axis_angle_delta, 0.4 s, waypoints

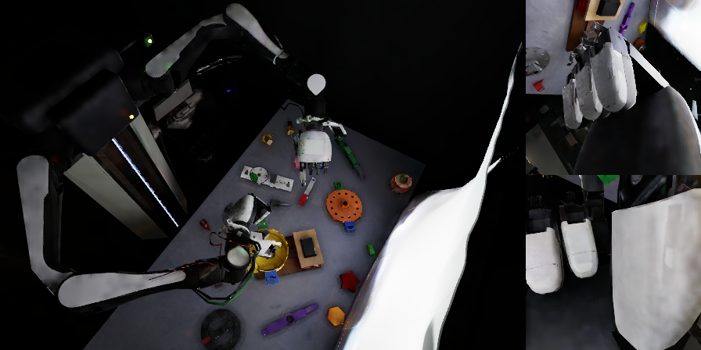R 389 85 119, 34 36 -87, 71 -71 -2, 32, tips 9 98 78, 9 41 84, 20 74 15, 38 74 5, 55 71 -2. L 396 296 180, -30 -18 -94, 63 -78 -5, 94, tips 17 -130 77, 16 -11 80, 18 -72 14, 37 -71 3, 52 -70 -6. Camera 555 -161 951, -28 41 -87, 83 56 0

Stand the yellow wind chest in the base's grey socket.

right position: 0.7 1.2 -0.6; rotation: -0.64 -0.63 0.44 1.2; gripper: 0.0; thumb: 0.0 0.0 0.0
